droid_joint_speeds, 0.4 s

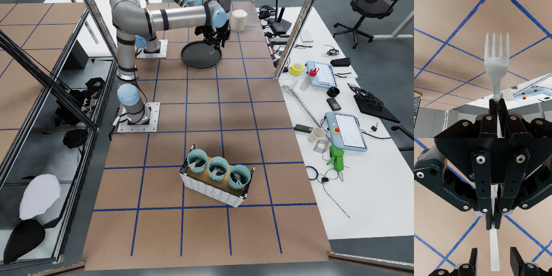R joints 110 -70 75 -95 -91 -110, 555 -34 296, 0 0 -100, 76 64 0, 40. L joints -103 -96 -120 -12 63 206, 529 -4 269, 48 -56 -67, 76 65 0, 7. Camera 427 -1104 1022, 2 48 -88, 100 -4 0

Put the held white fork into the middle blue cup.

[0.00, 0.00, 0.00, 0.00, 0.00, 0.00, 1.00, 0.00, 0.00, 0.00, 0.00, 0.00, 0.00, 1.00]
